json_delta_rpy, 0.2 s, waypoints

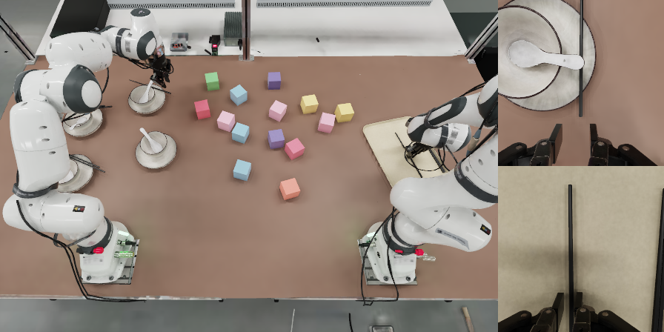R 371 -724 23, 0 0 -100, 26 -97 0, 15. L 709 383 108, -1 0 -100, 93 -37 -1, 31. Camera -242 -7 1119, 45 0 -89, 0 -100 0

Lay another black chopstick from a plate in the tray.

{"right": {"position": {"x": 0.0, "y": 0.0, "z": 25.0}, "rotation": {"roll": 0.6, "pitch": -0.1, "yaw": -0.1}, "grip": 0.28}, "left": {"position": {"x": 0.0, "y": -5.0, "z": -55.0}, "rotation": {"roll": -0.2, "pitch": -0.6, "yaw": 0.1}, "grip": 0.37}}
